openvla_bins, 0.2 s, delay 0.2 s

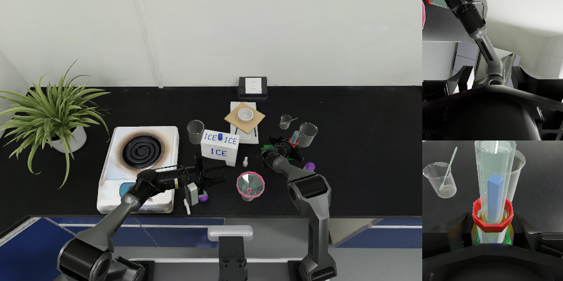R 353 18 1106, 61 -21 76, 72 55 -43, 39. L 33 97 774, 98 -13 14, -1 -76 -64, 52. Camera 998, -2 -57 -82

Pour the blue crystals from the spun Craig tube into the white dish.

126 113 109 130 126 128 0 128 128 128 128 128 128 158
